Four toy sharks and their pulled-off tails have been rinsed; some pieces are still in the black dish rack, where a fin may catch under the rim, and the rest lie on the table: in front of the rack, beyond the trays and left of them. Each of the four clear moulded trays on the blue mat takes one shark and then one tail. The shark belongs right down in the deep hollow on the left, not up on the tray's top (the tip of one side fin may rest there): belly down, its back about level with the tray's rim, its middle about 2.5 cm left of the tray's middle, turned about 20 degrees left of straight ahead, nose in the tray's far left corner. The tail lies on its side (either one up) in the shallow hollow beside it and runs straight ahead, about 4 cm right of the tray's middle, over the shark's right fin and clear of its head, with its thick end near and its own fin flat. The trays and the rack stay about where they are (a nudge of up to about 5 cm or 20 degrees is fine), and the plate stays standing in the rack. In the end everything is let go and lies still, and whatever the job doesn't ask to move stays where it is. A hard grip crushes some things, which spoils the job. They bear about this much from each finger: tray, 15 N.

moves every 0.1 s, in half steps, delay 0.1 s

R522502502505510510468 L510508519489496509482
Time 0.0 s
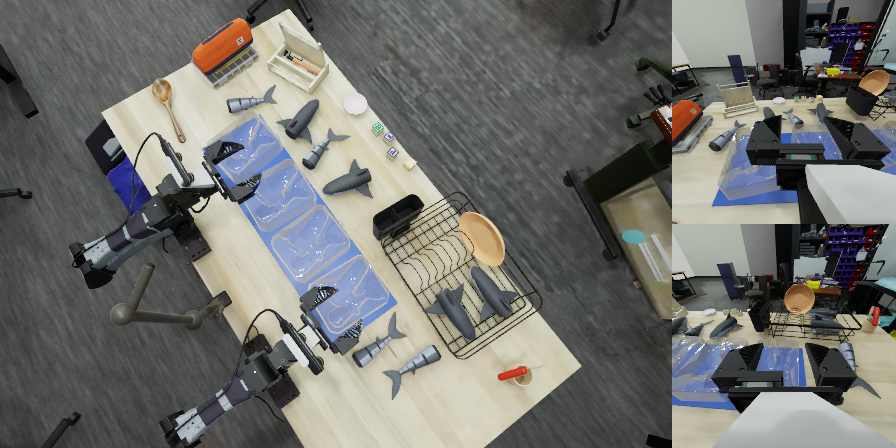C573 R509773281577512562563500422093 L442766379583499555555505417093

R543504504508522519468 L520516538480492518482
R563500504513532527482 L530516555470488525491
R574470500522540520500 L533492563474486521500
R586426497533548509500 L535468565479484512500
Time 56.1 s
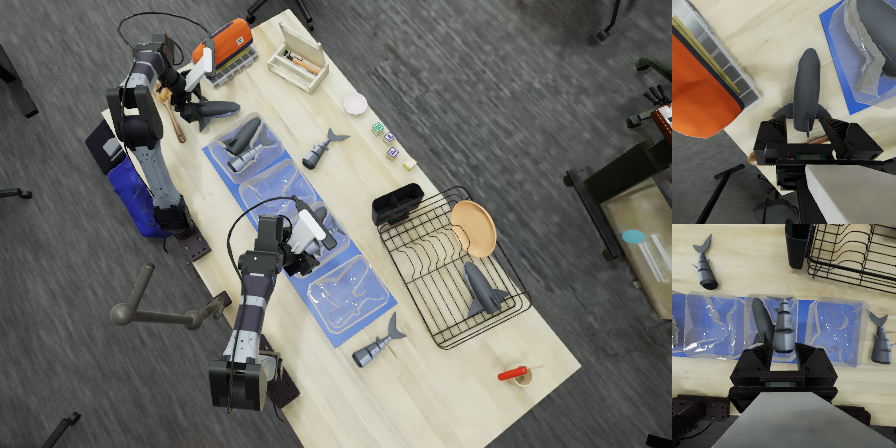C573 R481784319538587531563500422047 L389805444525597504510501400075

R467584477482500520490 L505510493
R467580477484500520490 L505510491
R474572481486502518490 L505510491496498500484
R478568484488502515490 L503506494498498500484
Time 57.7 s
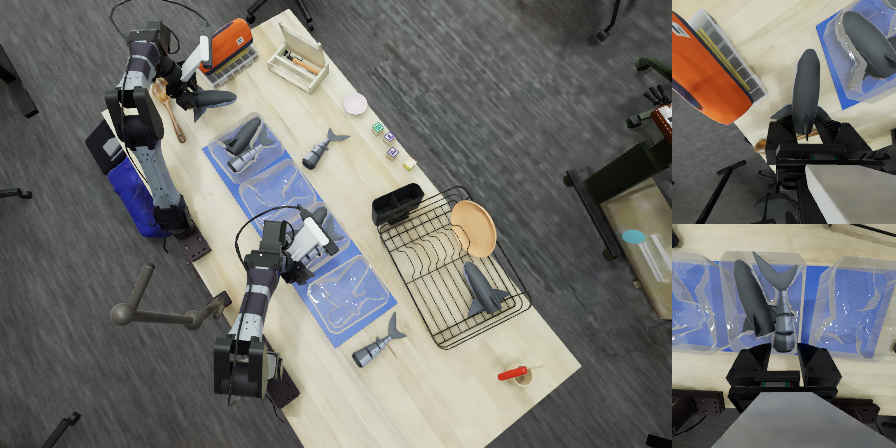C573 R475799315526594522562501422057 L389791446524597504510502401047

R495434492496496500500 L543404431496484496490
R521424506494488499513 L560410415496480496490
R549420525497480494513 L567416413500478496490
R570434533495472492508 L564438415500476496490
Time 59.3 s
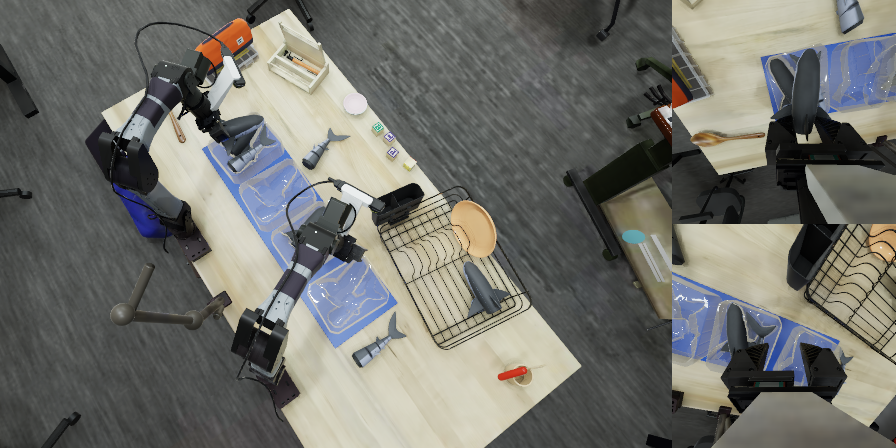C573 R509786326525595521586488451069 L418780406523597502543491410047

R574472514499472488500 L542476463508478495490
R573472508499472488500 L543476467509476493490
R575472508499470486500 L545478465509472493490
R589470509499468486500 L552480454507470493490
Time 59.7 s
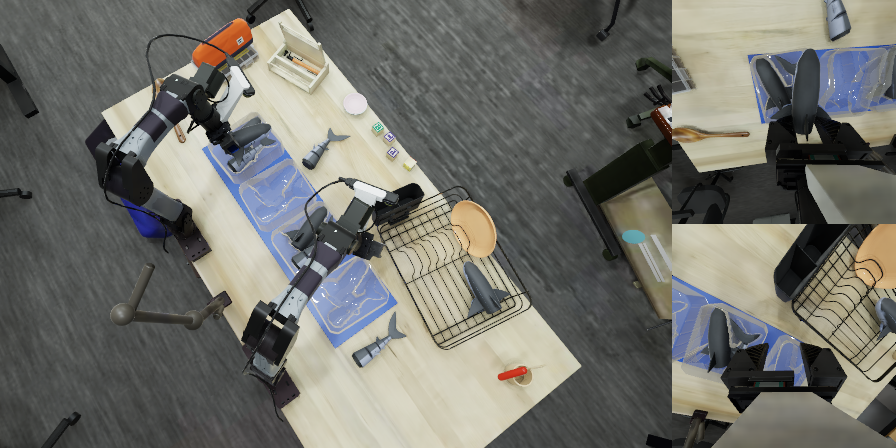C573 R521785327526594521591483462069 L425780397522597503551491415047

R575472504499474486500 L545478465507476493490
R576474500499474486500 L545478471509474493490
R574474498499472486500 L547482469509472493490
R588474499498470484500 L554482458507470493490
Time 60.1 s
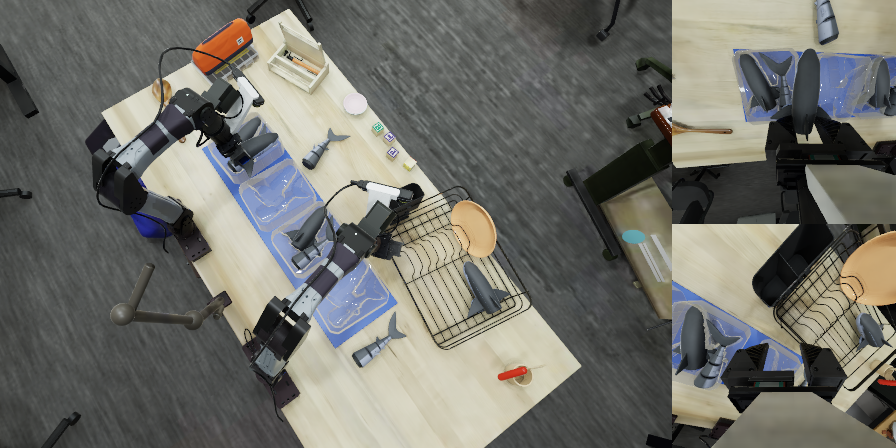C573 R532785325528594521594478472069 L433780388521598503559490420047

R574474498501476486500 L545478469509474491490
R576476492499474486500 L543484473509472491490
R576474492499472486500 L547494471509470491490
R590472491498470484500 L554500462509470491490
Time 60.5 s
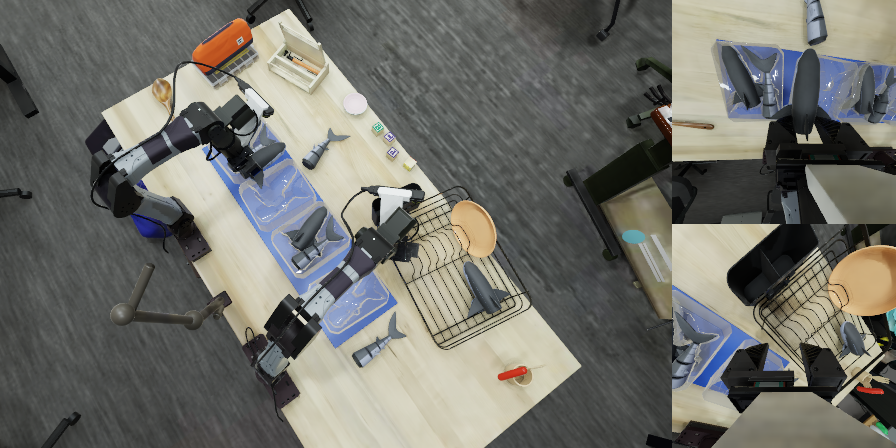C573 R544785322530593522595473482069 L439781379520598504566490425047

R573474490499476486500 L549494473509474489490
R571478483499476486500 L545496485509474487490
R568480481496474484500 L543500491511474487490
R580478478496472484500 L545508485511474489490
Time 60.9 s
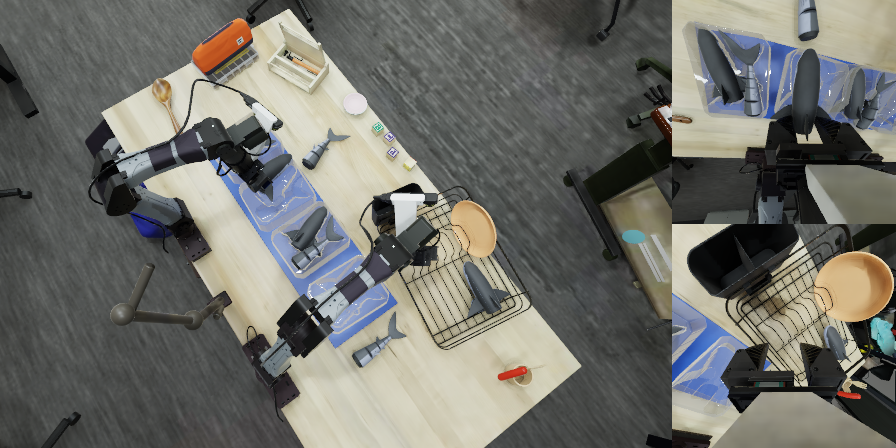C573 R555785318532592522595469492069 L445784371519598505572489432047

R571478483498476484500 L541504488509482489490
R574478478498476484500 L531494507509484489490
R570478475496474484500 L522488522511488489490
R582476473496472482500 L517488524511492491490
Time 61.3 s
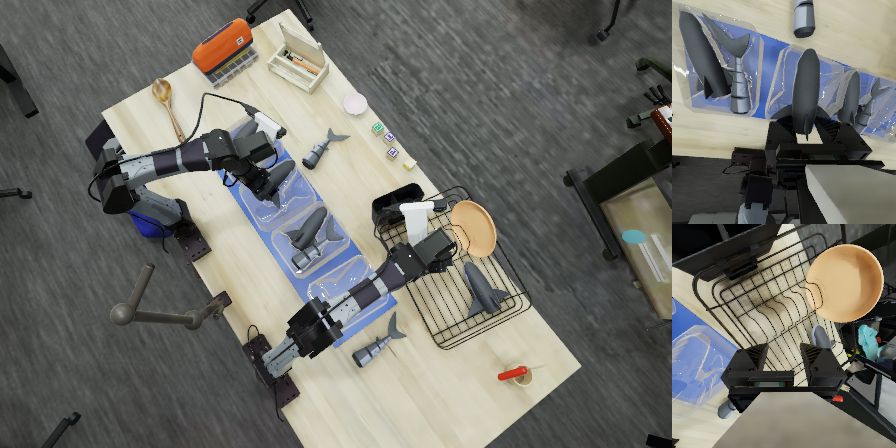C573 R566786312535591522593464503069 L449786366520598506576488436047

R568478475498478484500 L514488521511494491490
R563480469496478484500 L512488521509496493490
R563482467494476484500 L512486521509498493490
R577480464494474483500 L512486517509498493490
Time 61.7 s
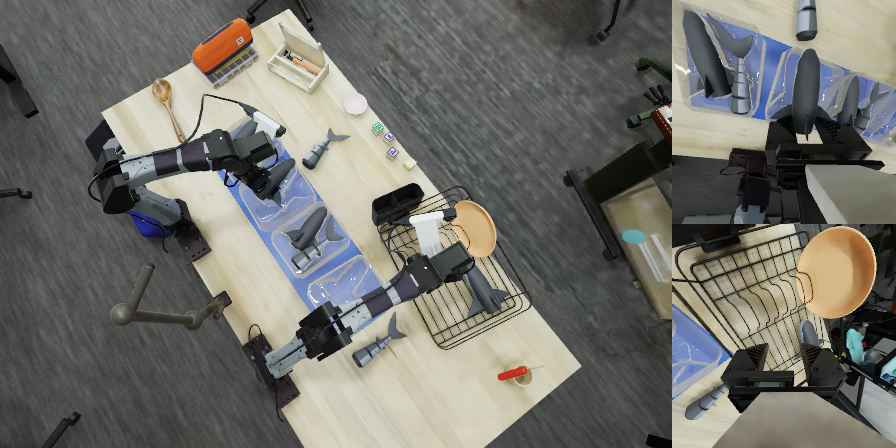C573 R575787305537590521591460512069 L449786367521598507577488437047

R565480469496478484500 L509486513507500493490
R562482461496478484500 L507486509506500495490
R558482462494476484500 L505488506
R563480465494476483500 L504490504
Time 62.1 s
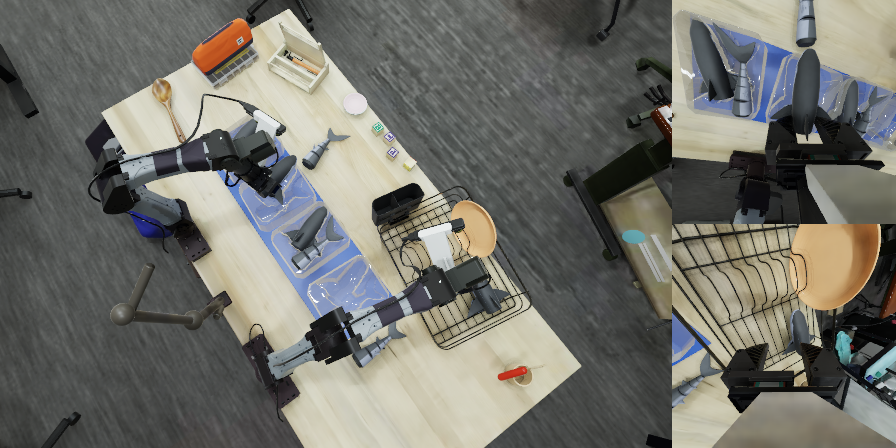C573 R584788298539589521588456521069 L450786369522597510577489437047

R561480466496478482500 L504490502
R551482471496480484500 L504490502
R544480479499482486500 L504492502
R541476488499484486500 L502496500
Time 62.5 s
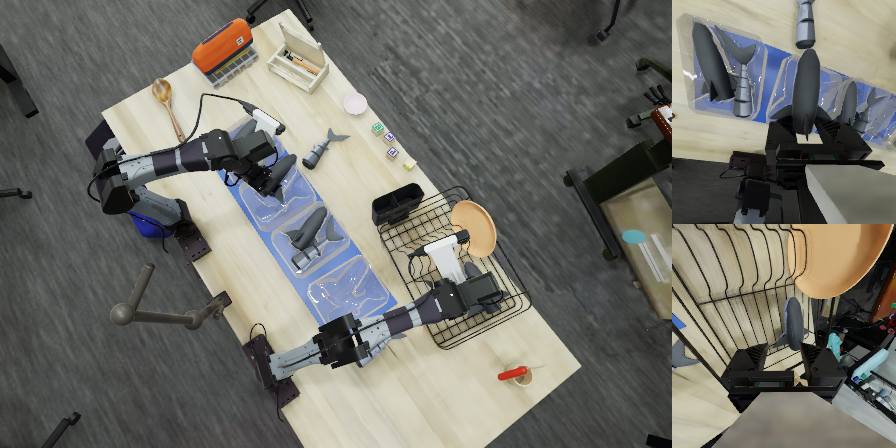C573 R591789290542589521584454529069 L451784369523597511577489437047

R535476492501486488500
R530476495501488490500
R525478493501490492500
R523480494501492492500
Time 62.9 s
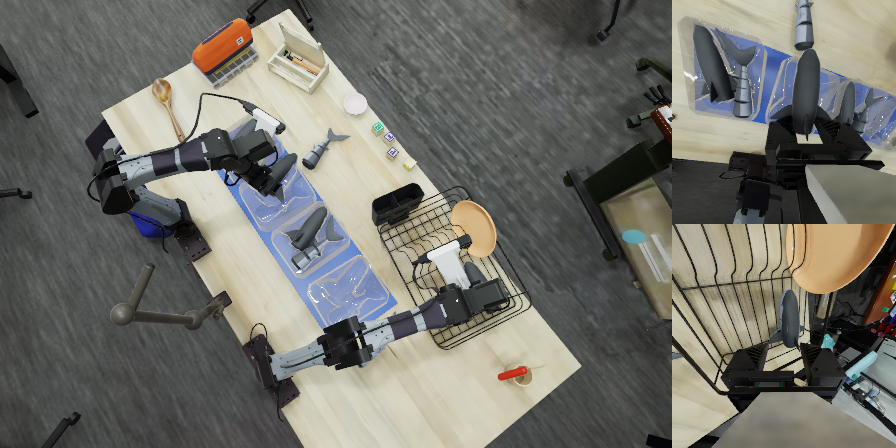C573 R595788289544587521581451534069 L451784369523597511577489437047

R521482492501492494500
R519484490501492494500
R517484494501494494500
R510484497502496496500
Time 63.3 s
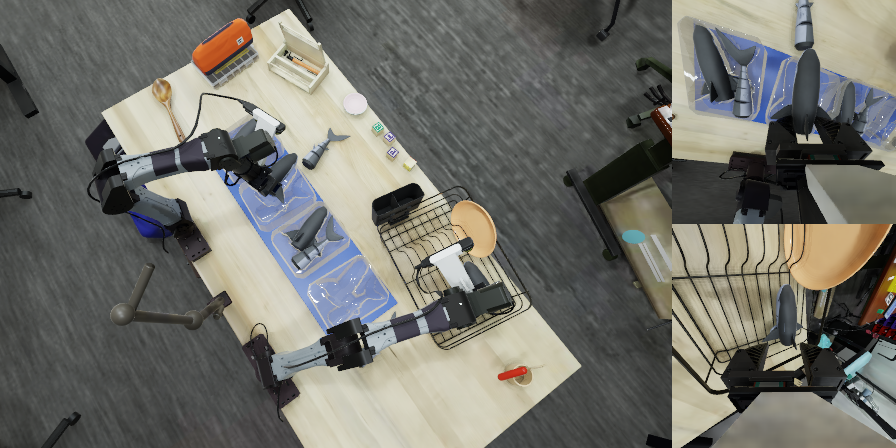C573 R597788287545587521579450536069 L451784369523597511577489437047

R508482503504496496500
R509482505504496496500
R509482505504496496500
R509482505
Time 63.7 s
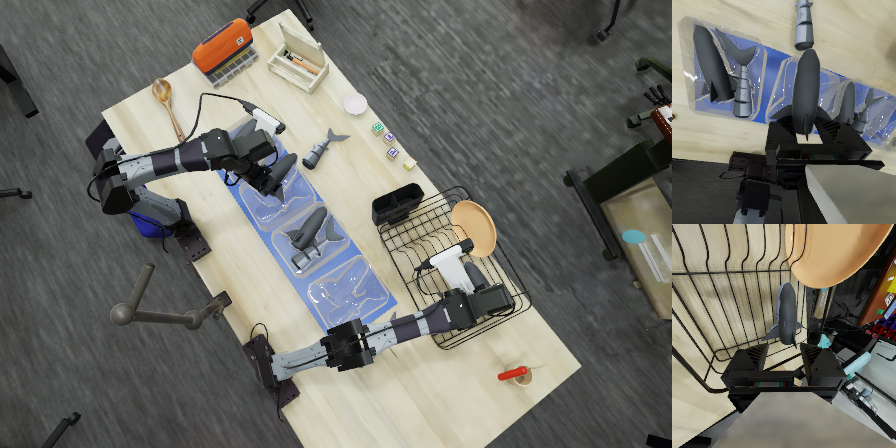C573 R598788287545587522579450536069 L451784369523597511577489437047

R506484503
R504490502
R502496498
hold
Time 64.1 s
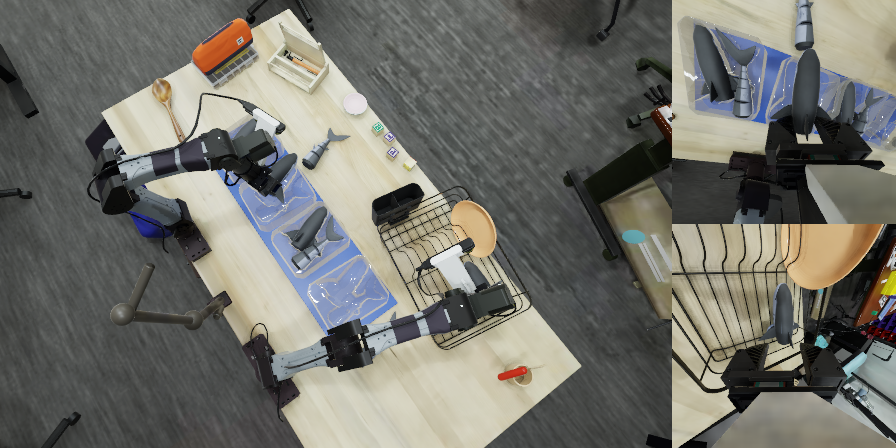C573 R599786287546586524577448536069 L451784369523597511577489437047

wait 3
R502520522498502500500 L500514502
R505540544496504498500 L501526506502498500490
R508558559496506496500 L501538506
R512568573495506494500 L501548506
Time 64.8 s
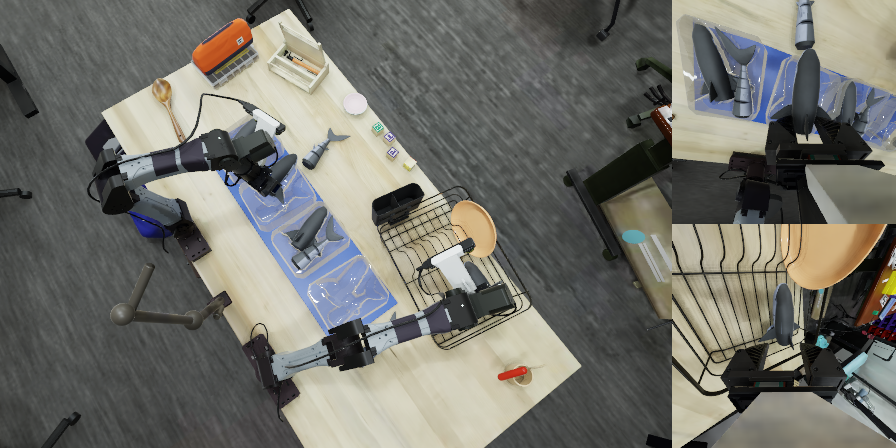C573 R599790290546586523578449536069 L450786369522597511577489437047

R508552555495506494500 L505536508
R517552532498508496500 L509536509
R528552513498510496500 L509542509504498496490
R535550504498510496500 L505552508
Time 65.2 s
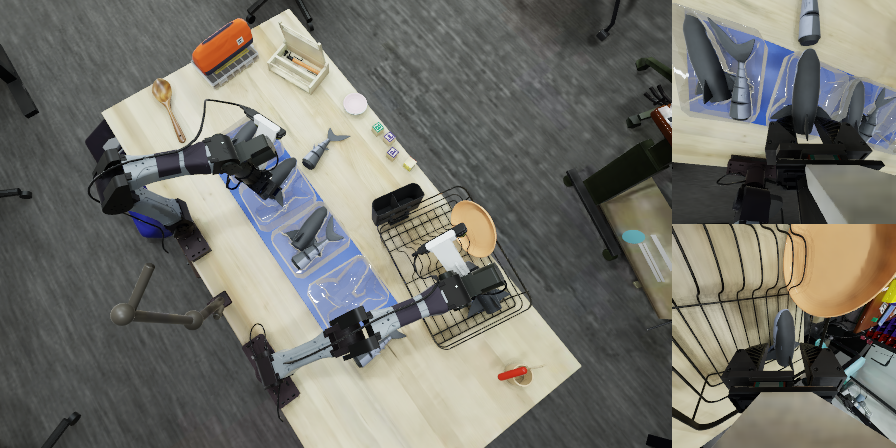C573 R599798299546586522577449538069 L450792369523597511577489437047

R535544504497508494500 L501558506
R526520503499506494500 L503554508504496498490
R518500502499506492500 L505554510504494496490
R514490501499504492500 L507538511504494496490
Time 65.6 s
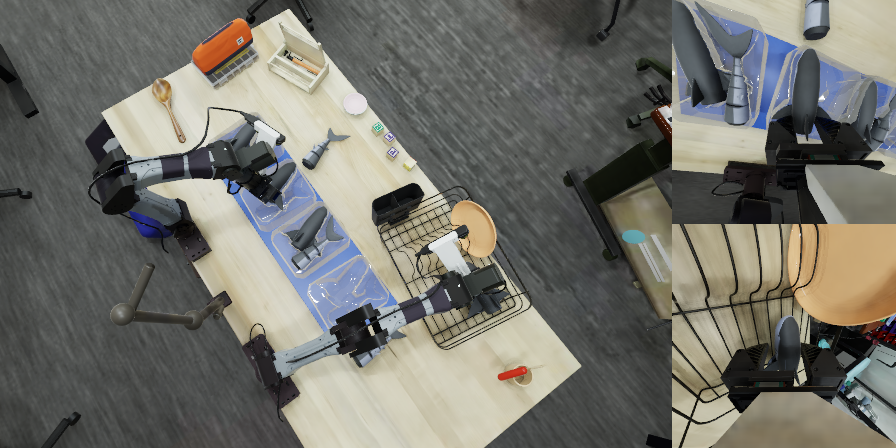C573 R602805300546586521578450537070 L448799368523597511577489437047

R512490499499504494500 L507526509502494498490
R510490499499504494500 L509514509
R510490499499504494500 L507512509
R508492499499504494500 L503514508502496500514
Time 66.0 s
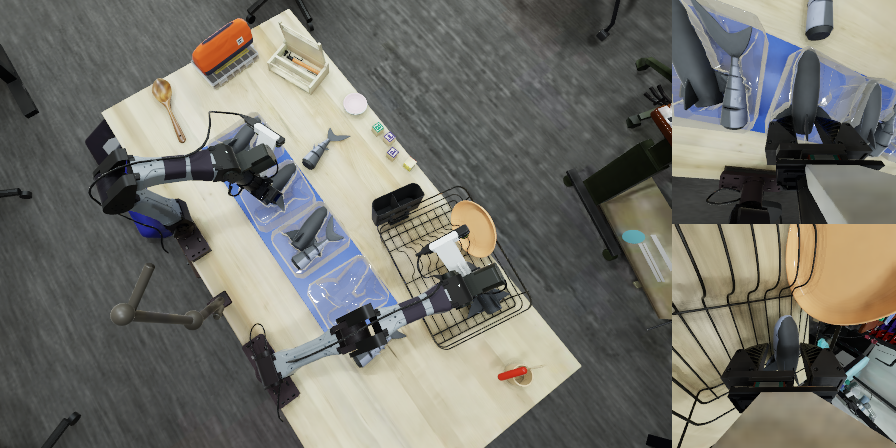C573 R603805300547586521577449537070 L449801369524596512578488438047

R506494499 L503512508502498500510
R502496500500502498460 L501512506500498500509
R498498498500502500460 L494514501
R496500498500500502460 L483486496499498506500
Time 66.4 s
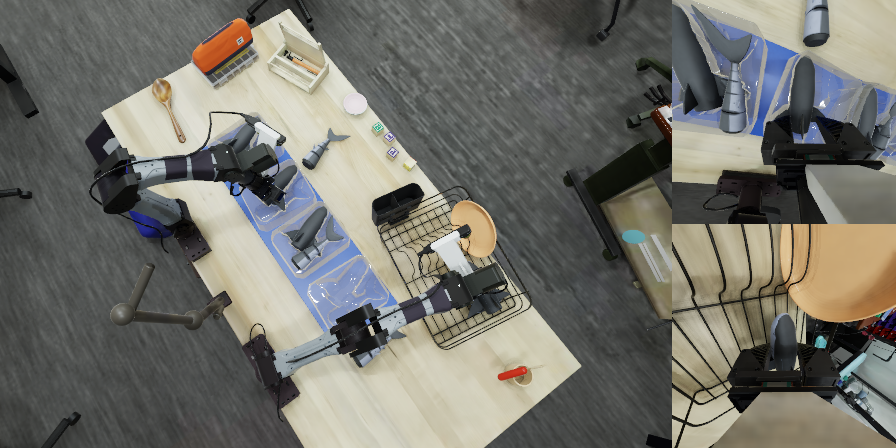C573 R604804299549585520577447536054 L451801370526596513578488439057

R496500498500500502460 L479452494
R494490499500500502460 L490422505500500504514
R492480501 L508400519502500502514
R492476499 L508418519502500502508
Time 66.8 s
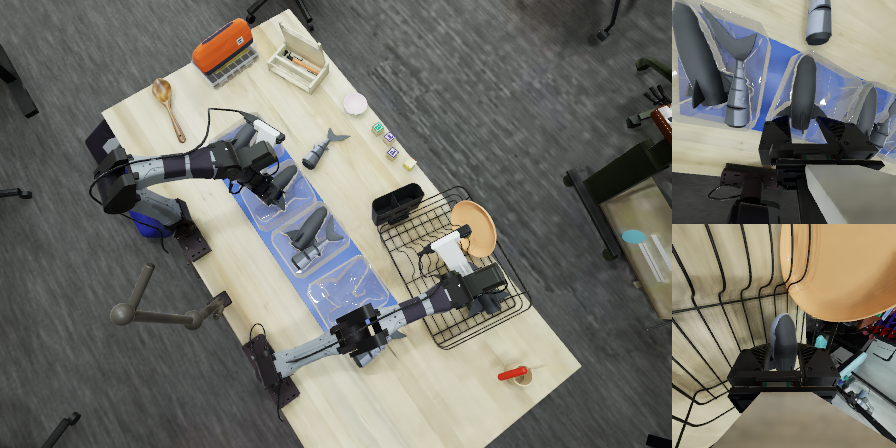C573 R604804299549585520577447536054 L451793371525596514579488440070

R490466497 L517458526501500508500
R488454497 L523498532499500514500
R485446495 L536510538499500514500
R481434494 L549502547503502510500
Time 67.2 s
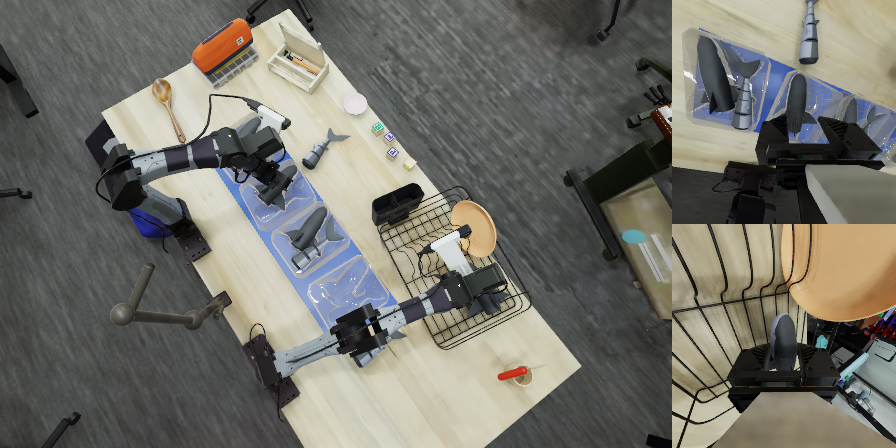C573 R603804299548586519578448536054 L457791377521597515581491442070

R479422492 L558492554507502505500
R477414492 L558488556506502503500
R483392496505500489490 L556494557507502505500
R488372497506500483490 L556496557507502505500
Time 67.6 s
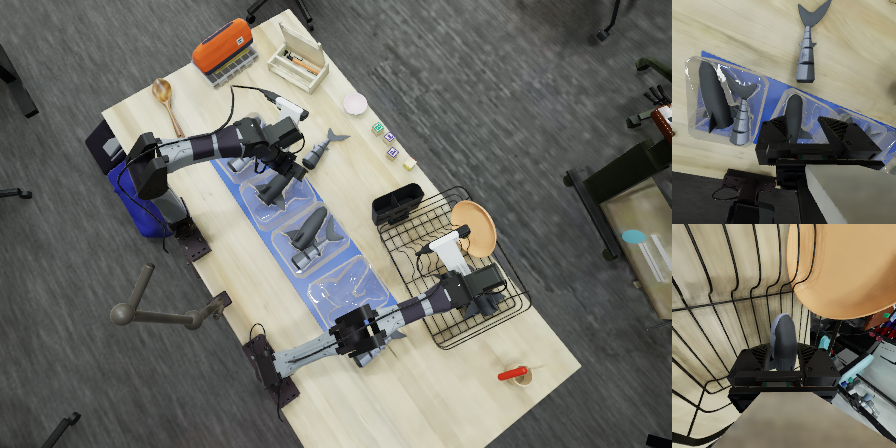C573 R600801298545587518580452536054 L467791386519597517582494443070

R490368499508498481490 L554496551505502506500
R494358497510498477490 L545496544505502508500
R492358497510500477490 L536496538503502508500
R490358497510498477490 L532498535503502508500
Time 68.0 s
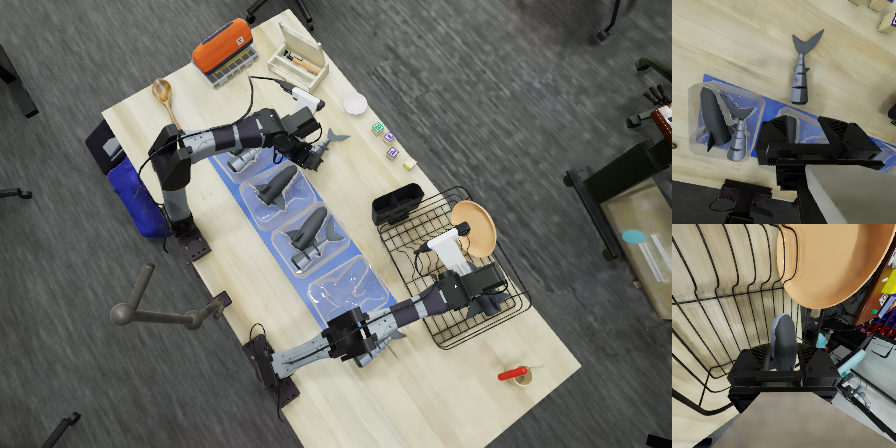C573 R598788297550584520577446535054 L477792394518596520583496444070

R494382501508498481490 L517498524501502508500
R485386488506504483490 L501498512501502508500
R475388476507508485490 L492496501499504508500
R470384467506512483490 L492492499501504506500
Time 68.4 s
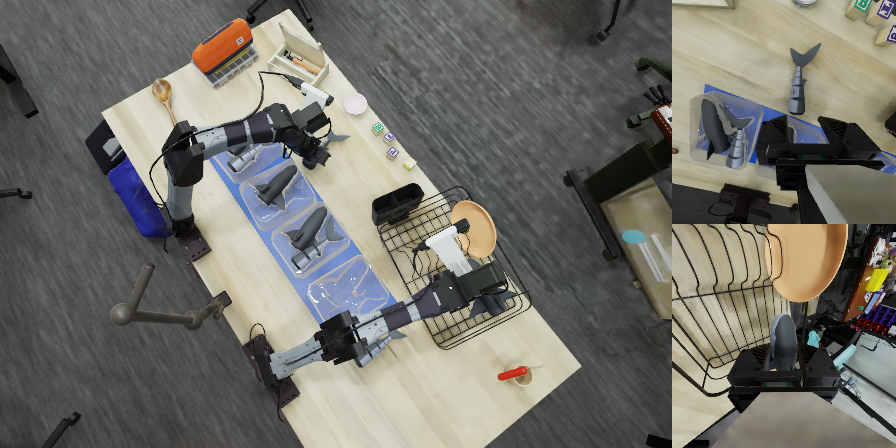C573 R597778296554581521575442533054 L480793397517596521583498444070

R463396450505520485490 L494492499500504504500
R457414436503528488490 L494494499
R460436428503532492490 L496494498
R465448419501536492490 L498494498
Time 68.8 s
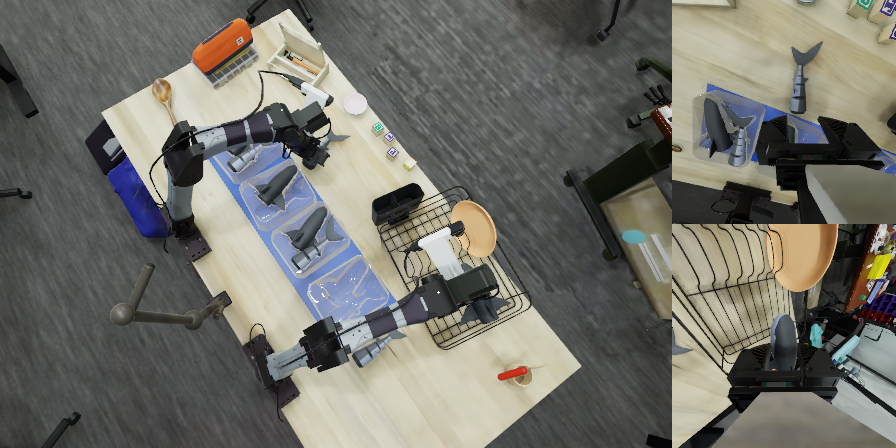C573 R588770289555582515578443526054 L479792397516596521583499444070

R469452415501538492490
R471452417501538490490
R467446419501538490490
R465446417501538490490
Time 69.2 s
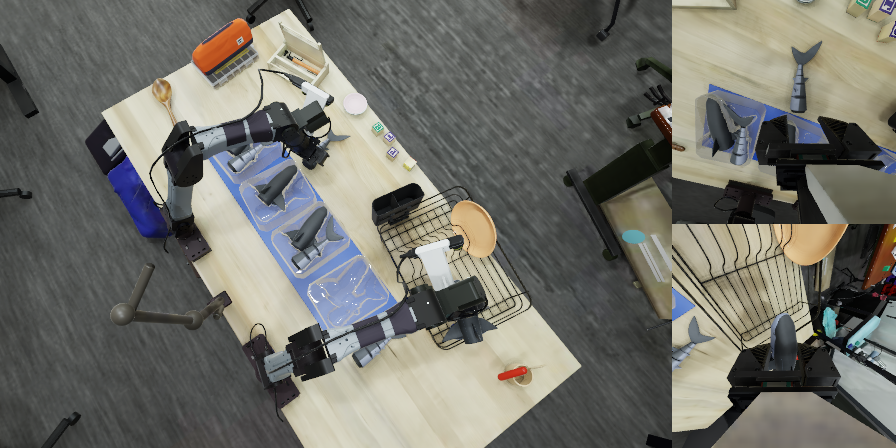C573 R581771277554584503583446513054 L479791397515597521582499443070

R463448417501538492490
R457456412499538494490
R453460410500538496490
R449466411498538496490
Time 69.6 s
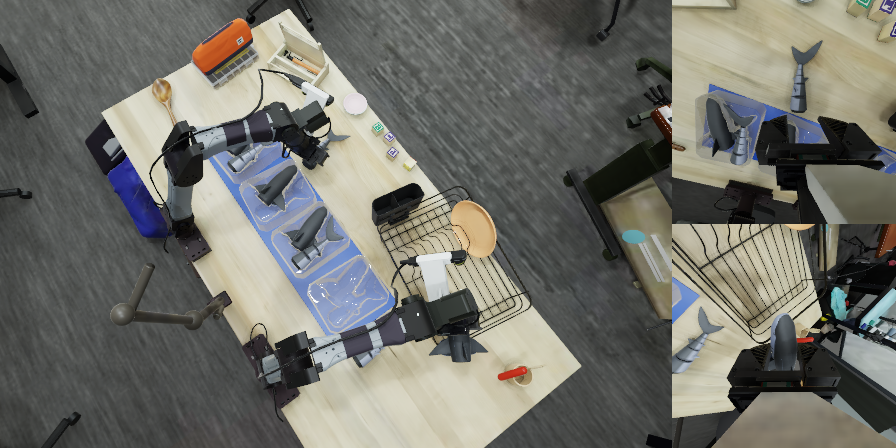C573 R575769265554584494584446498054 L479791397515597521582499443070

R448466409498538498490
R448466409498538498490
R446468409498538498490
R459470432496528496490
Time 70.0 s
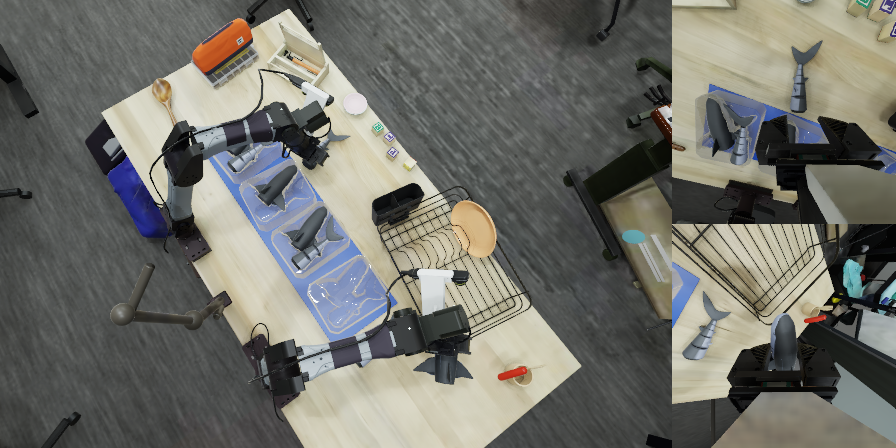C573 R568768252549585483584448483054 L479791397515597521582499443070

R457474434496528498490
R457478430496530498490
R447482417496534500490
R454508426496530498490
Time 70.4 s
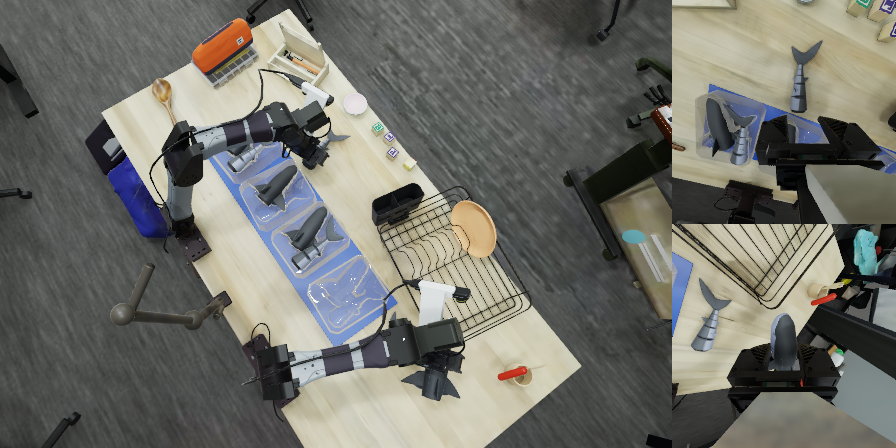C573 R562769243544586476582450472054 L479791397515597521582499443070

R469532449496522496490
R483552470495514494490
R505558485497508492490
R519550494497506486490
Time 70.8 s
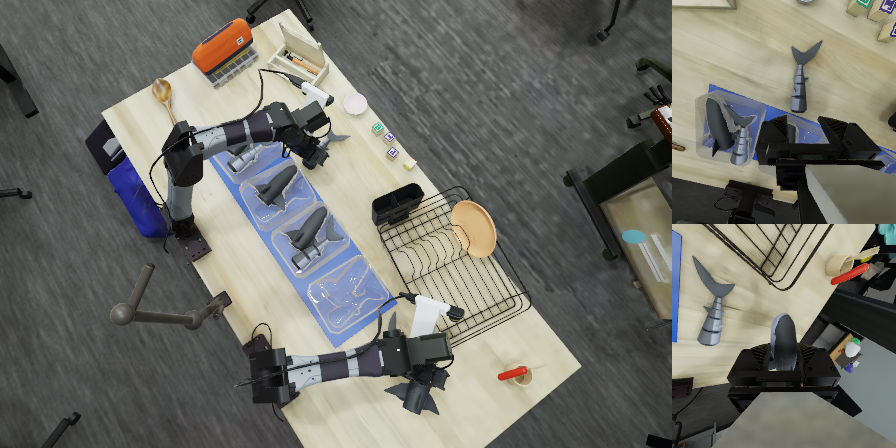C573 R554781237536589471582455465054 L479791397515597521582499443070

R528538497498504482490
R530532497498504482490
R528526497497502486490
R528518497497502488490
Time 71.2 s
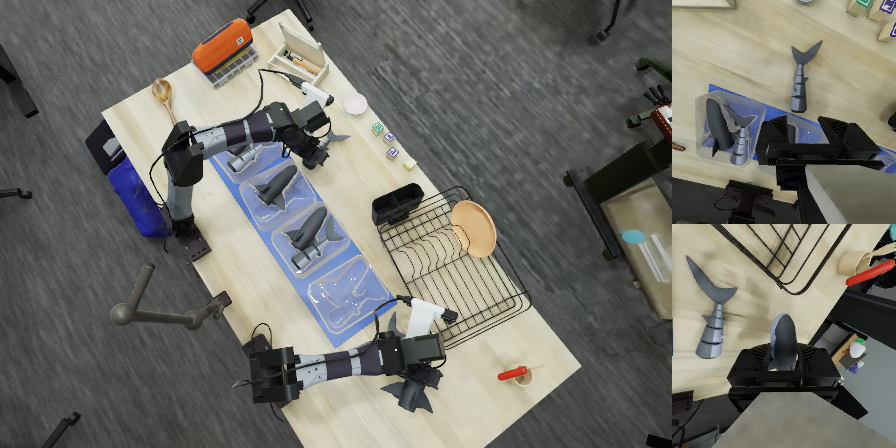C573 R555790237539588471580453464054 L479791397515597521582499443070

R526516497497502490490
R522518496497502492490
R516518496495502494490
R514514497495502494490
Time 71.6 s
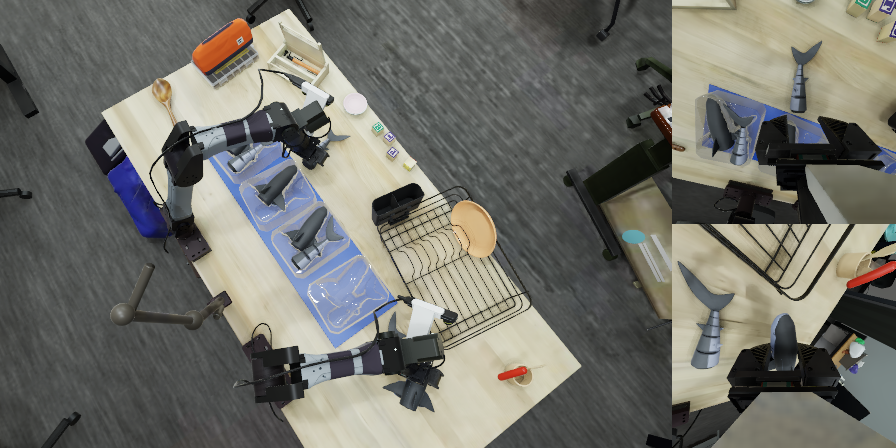C573 R556793237540587471579451463054 L479791397516596521582499443070

R514512497495502494490
R514512497495500494490
R514512499496500496490
R512508499
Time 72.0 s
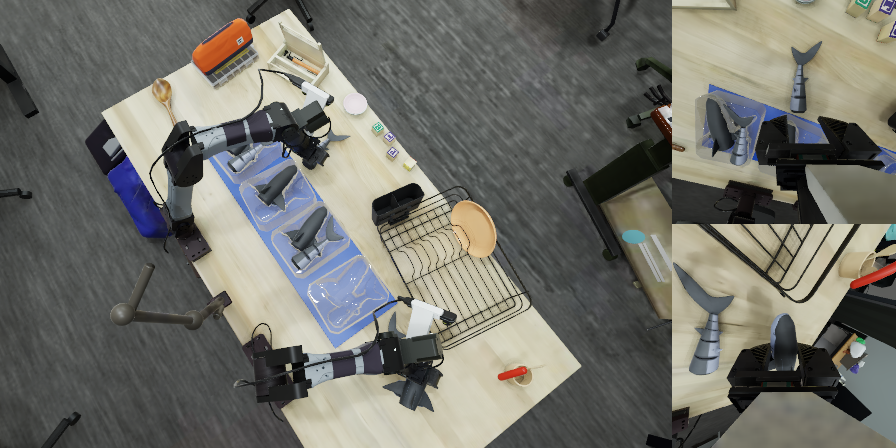C573 R557796237541586471578450463054 L479791397516596521582499443070

R512502499
R510498497
R510496497
R508496497
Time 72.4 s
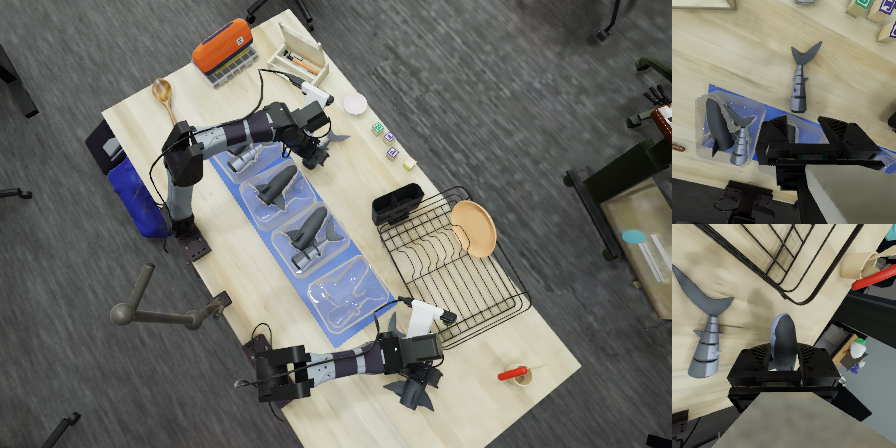C573 R557796237541586471578450463054 L479791397516596521582499443070

R508496497
R508498497
R506498499
R506496499
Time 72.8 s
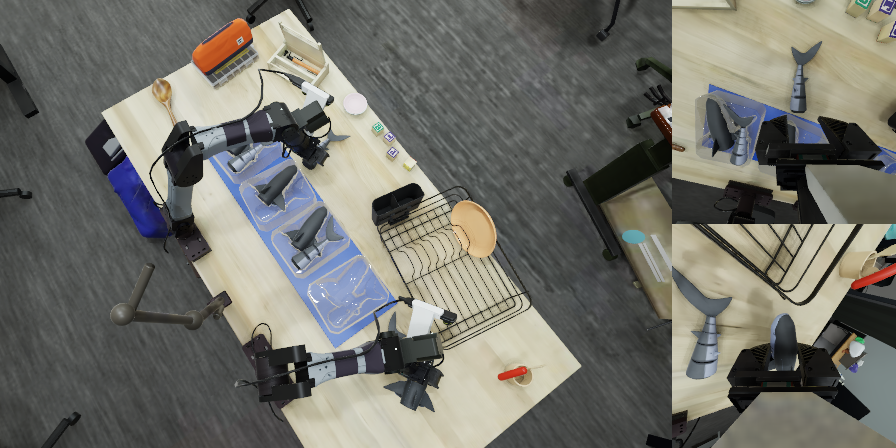C573 R558797237541586469578449463054 L479791397516596521582499443070

R504494502
R504494500
R504496500
R504496502
R504496502
R504496502
R504496500
R504496502
R506510499 L500528502
R508526497500502498490 L502556504
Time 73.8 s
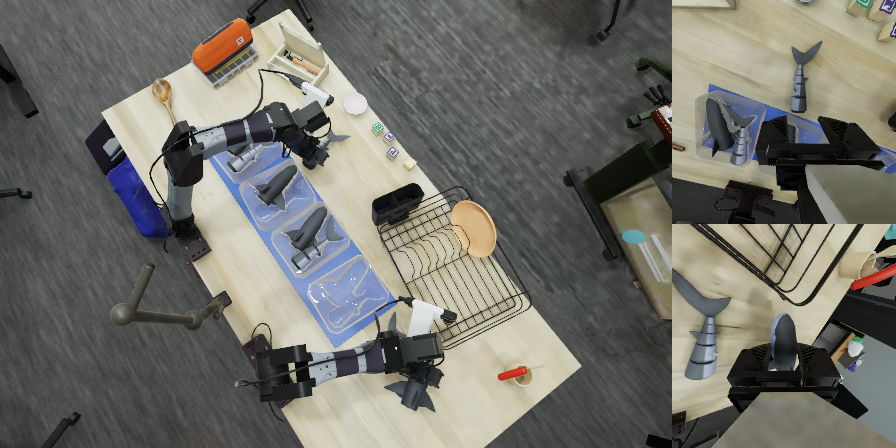C573 R558797237542585469578449464054 L479792397516596521582499443070

R504546498 L502578504
R498560496 L509584507500498498500
R489568495 L515574510
R487566495 L515562510
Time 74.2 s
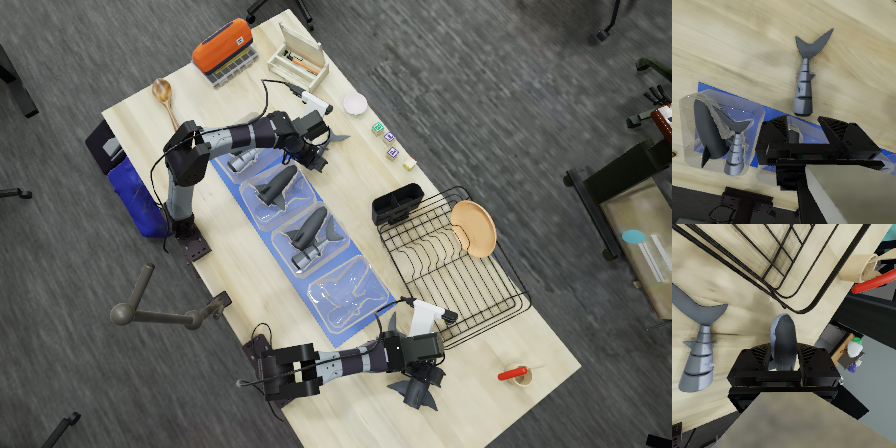C573 R560803237543585469578448464054 L477805396513597520582501443070

R490544497 L515536510
R492524497 L513516509
R494512497 L511506509
R492512497 L507506505
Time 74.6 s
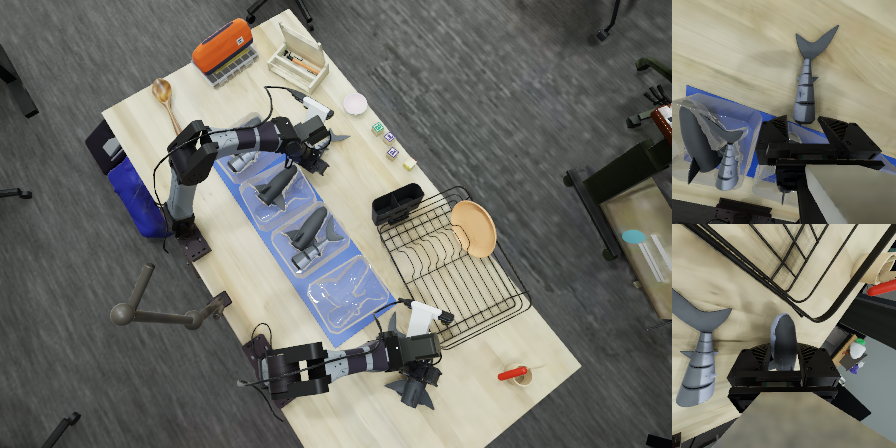C573 R560807237543585469577448464054 L479808397515597521582499443070

R487512495498502502514 L502508504
R485512495498502504510 L502508502
R488508497500502504509 L500508502500498502485
R492508501 L500506502500498502485
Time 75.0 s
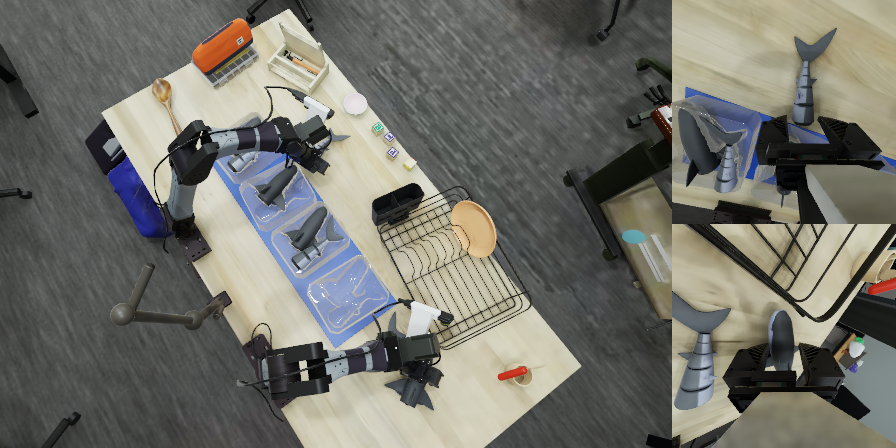C573 R559807236543584468577447464064 L479809397515597521582499443064

R477482510 L500502502500498500460
R464456520 L502498502500498500460
R464454520 L502496502500500500460
R460434518504500502500 L502496502500500500460
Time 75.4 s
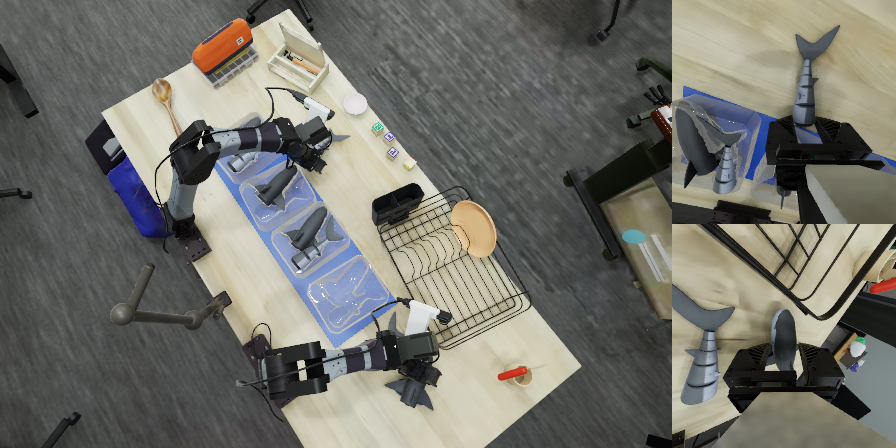C573 R557805239543585468577448464064 L479810397515597521582500443047

R455426513507500505500 L502496502500500500460
R455430511505500508500 L502496502
R470440497517496512512 L500466502
R484454484528494517512 L498436500
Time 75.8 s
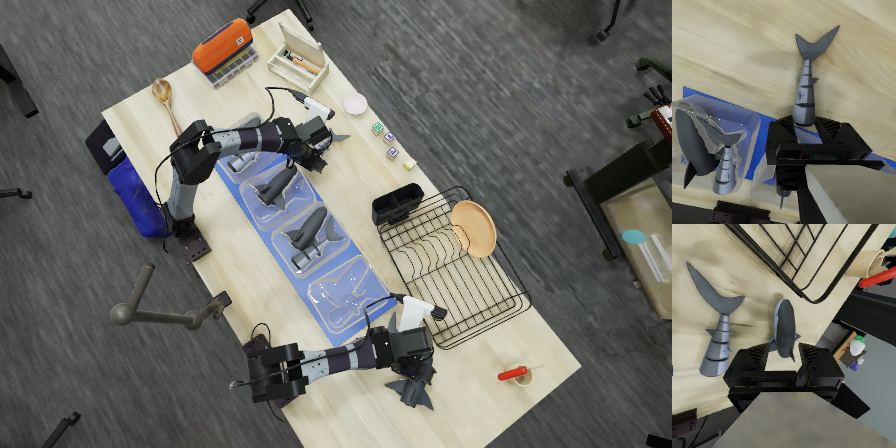C573 R552796240542586470578449463069 L479809397515597521582500443047

R488472485526494517507 L498440500
R490478481528492519500 L494428497
R487486493530486521500 L485416493
R491488495533484523500 L485400493
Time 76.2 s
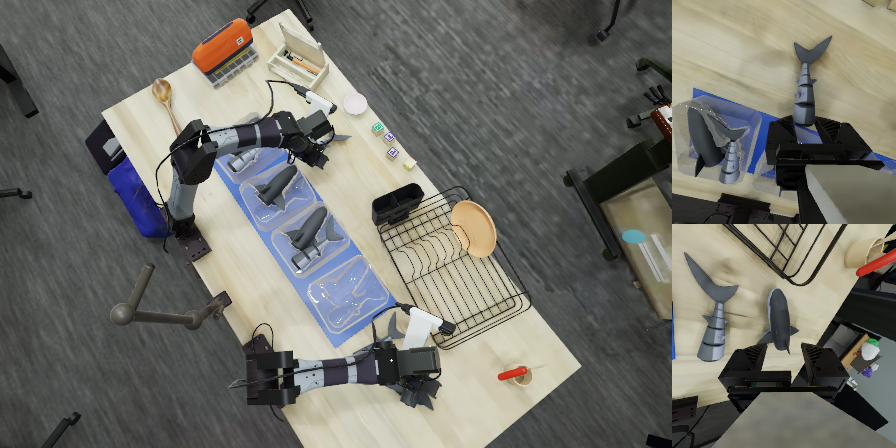C573 R552792234536591480581459458075 L480802398514597520582500443047

R493492489535486523500 L483388488504502496490
R489498491535484525500 L475384476504504496490
R485498495537484524500 L471388469504506496490
R486494497537484524500 L470392459506510495490
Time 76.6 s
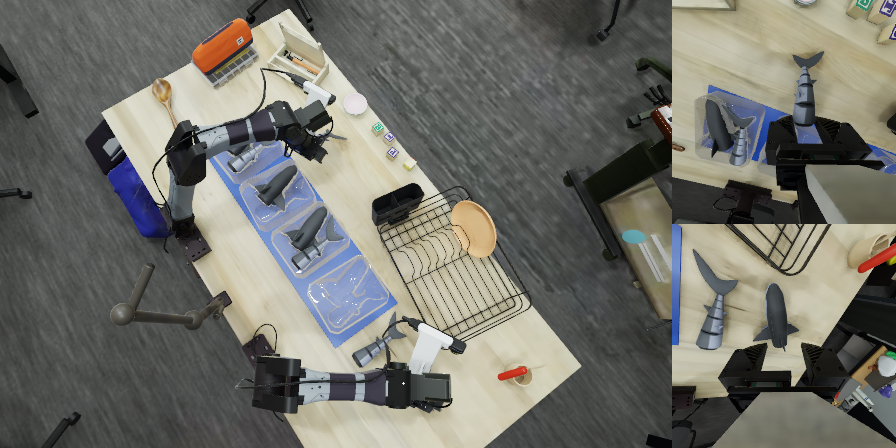C573 R553790228529596493584471454075 L479788397515596521582499443047

R486492497539484524500 L465400449506512495490
R484492500539484524500 L462408442508514495490
R480492500539484524500 L457424430509518493490
R476492502539484524500 L450444423511520491490
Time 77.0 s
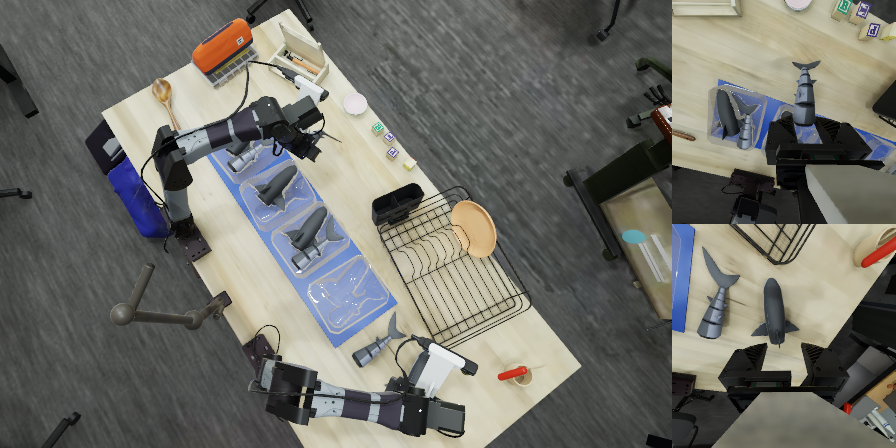C573 R555789223521598506587484454075 L476775390520595523580498440047

R477490506539484524500 L446464421511522493490
R475492515532488519500 L452476423511524491490
R474494525526490513500 L462482427515524488490
R473494531519492510500 L465488429515524486490
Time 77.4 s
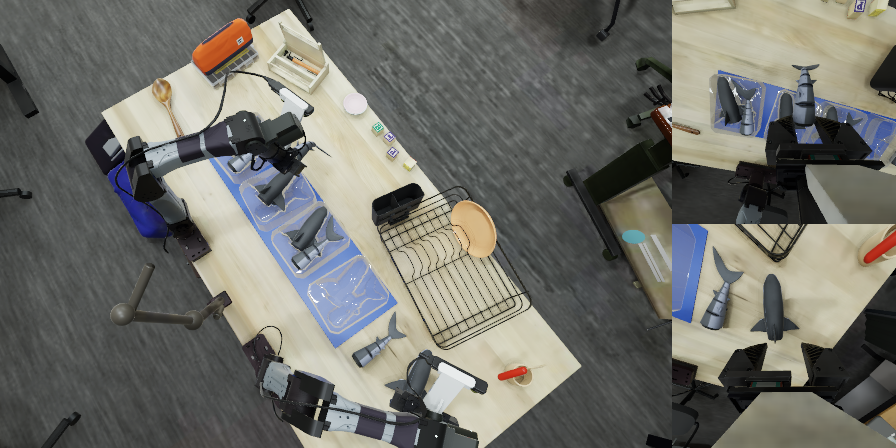C573 R555789220514598516590494456075 L466772377524594524573498432047

R479492528517494508500 L467494431514522484490
R482492524515496507500 L472500439514520482490
R484492522515496507500 L477506448514518484490
R490494519511496505500 L484504459512514485490
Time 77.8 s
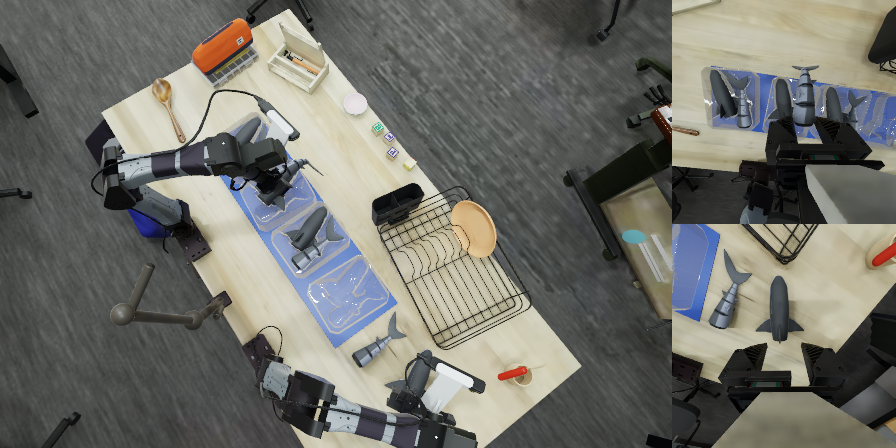C573 R553789223512597520591498458075 L459774365530592525564499424047

R493496511508498503500 L491504471510508485490
R496500504 L496504478509506487490
L496504482507504487490
L499504486507504487490
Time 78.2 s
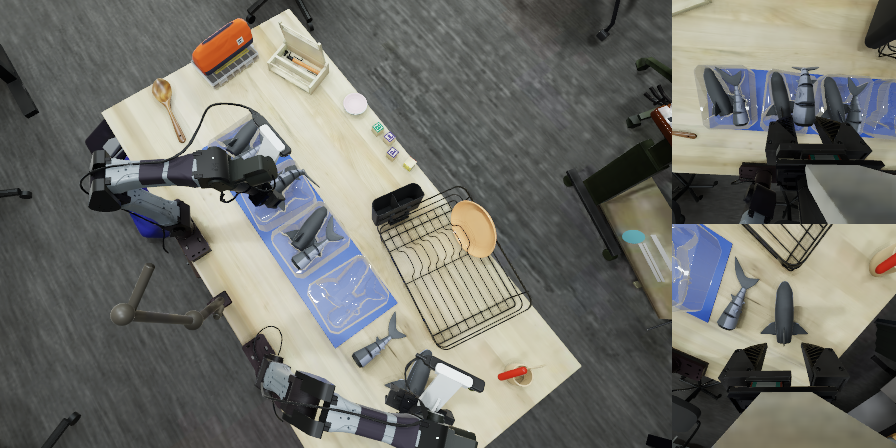C573 R552788224510596525591501459075 L457776360533591526561500421047

L499502486507504489490
L499500488507504489490
L501500488505504489490
L497502488505502489490
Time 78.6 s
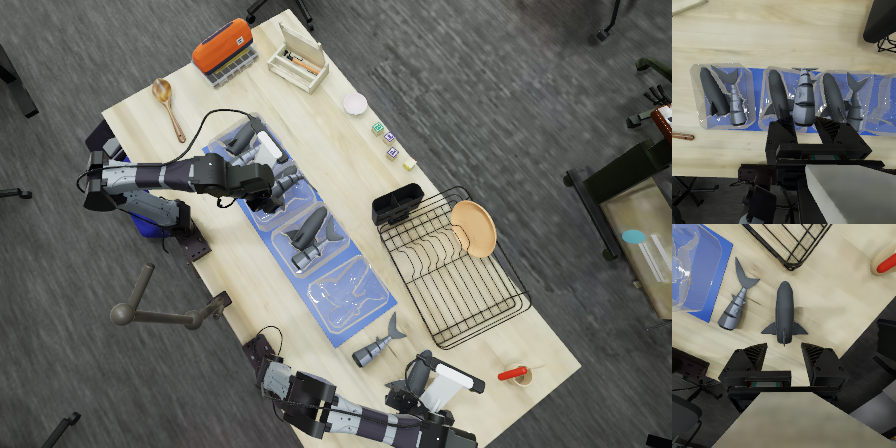C573 R552788224510596525591501458075 L456778358535590526559500419047

L499498492505502489490
L502496496505502489490
L504492500503500490490
L504492500503500492490
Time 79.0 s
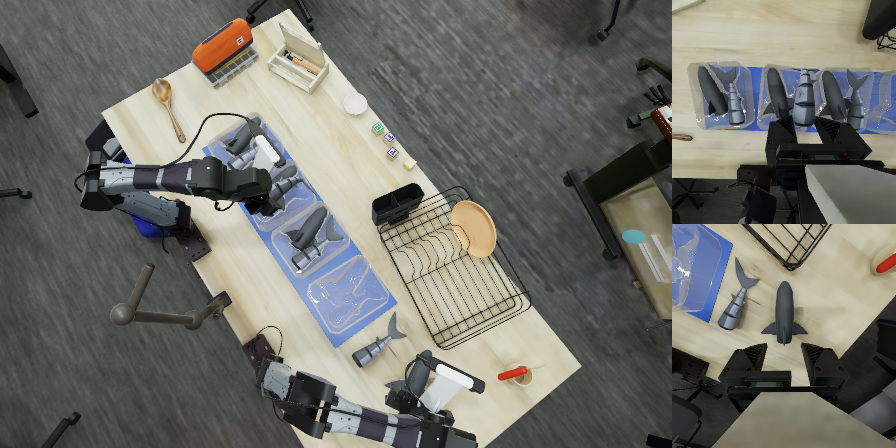C573 R552788224510596525591501458075 L455778357536589527559500419047

L504492500503500492490
L504494500503502492490
L502494500503502494490
L502496500
